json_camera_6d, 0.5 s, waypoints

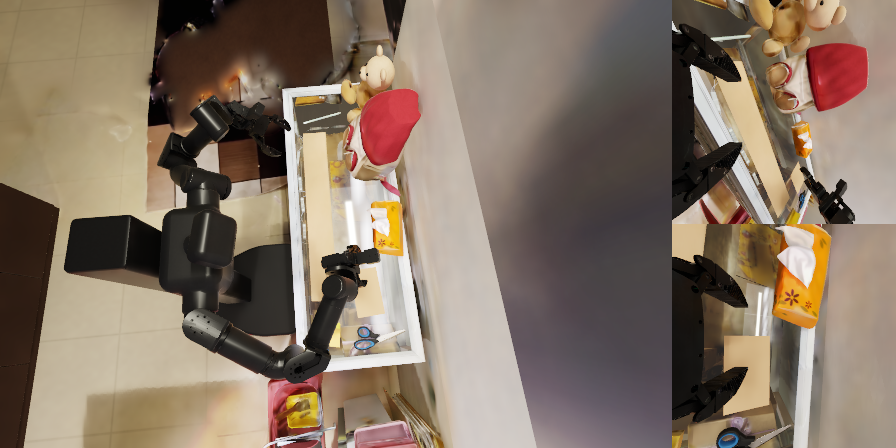R 104 169 1301, 42 20 89, 16 94 -29, 105. L -192 -322 1338, 78 38 49, -29 92 -26, 105. Camera 1356, 0 -29 -96
{"right": {"position": [0.104, 0.169, 1.301], "rotation": [0.893, -0.266, -0.364, 0.163, 0.943, -0.290], "gripper": 0.105}, "left": {"position": [-0.192, -0.322, 1.338], "rotation": [0.552, -0.060, -0.832, -0.285, 0.924, -0.256], "gripper": 0.105}}

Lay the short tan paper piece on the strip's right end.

{"right": {"position": [0.105, 0.168, 1.302], "rotation": [0.893, -0.265, -0.363, 0.162, 0.943, -0.291], "gripper": 0.105}, "left": {"position": [-0.112, -0.449, 1.443], "rotation": [0.554, -0.320, -0.768, 0.098, 0.942, -0.322], "gripper": 0.105}}
